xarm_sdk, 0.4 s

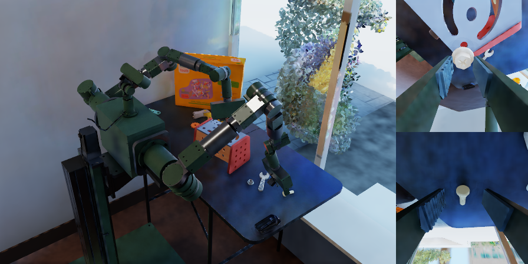R 521 -385 50, 37 -8 -93, 20 98 0, 56. L 453 -88 213, -8 -28 -96, 90 -44 5, 30. Camera -584 -1270 1287, 48 67 -56, 81 -59 0
right.set_servo_cartesian([521.0, -384.8, 50.4, 180.0, 22.2, 168.3])
right.set_gripper_position(550)
left.set_servo_cartesian([452.9, -87.9, 213.3, 176.8, 16.4, 63.2])
left.set_gripper_position(299)

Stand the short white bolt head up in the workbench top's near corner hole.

right.set_servo_cartesian([520.9, -385.0, 50.5, 180.1, 22.2, 168.3])
right.set_gripper_position(558)
left.set_servo_cartesian([455.0, -88.1, 210.4, 177.5, 16.1, 63.4])
left.set_gripper_position(235)
